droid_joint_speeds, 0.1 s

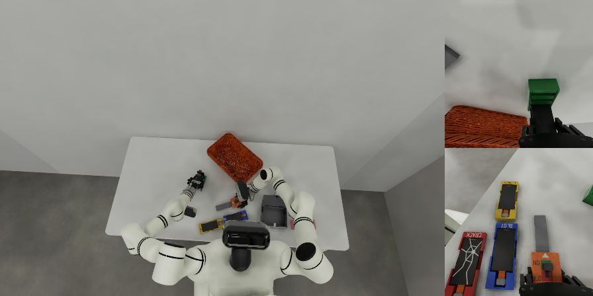R joints 62 111 -120 -36 79 69 -88, 345 -20 17, -12 41 -91, 96 29 0, 48. L joints -18 -91 138 85 4 -25 -244, 454 198 71, 73 -21 -65, 28 96 1, 39. Camera -90 48 1405, 48 1 -87, 0 -100 -1

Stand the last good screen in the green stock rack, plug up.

[0.00, 0.00, 0.00, 0.00, 0.00, 0.00, 0.00, 0.00, 0.12, -0.11, -0.11, -0.01, 0.15, 0.02, -0.01, 0.12]
